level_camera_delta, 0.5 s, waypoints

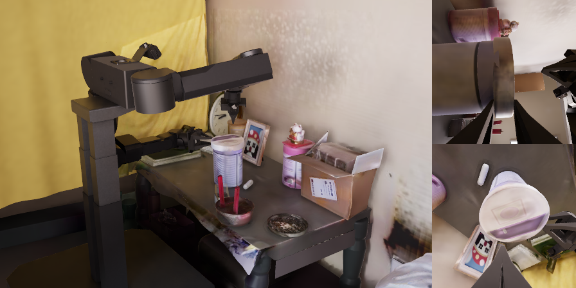R 71 590 1895, 0 99 17, -100 0 3, 0. L -26 693 1938, 93 -6 -35, -8 -100 -3, 24. Camera 870, 0 34 94, 100 0 0

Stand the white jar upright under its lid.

R500500500500500500500 L500502500496500501476
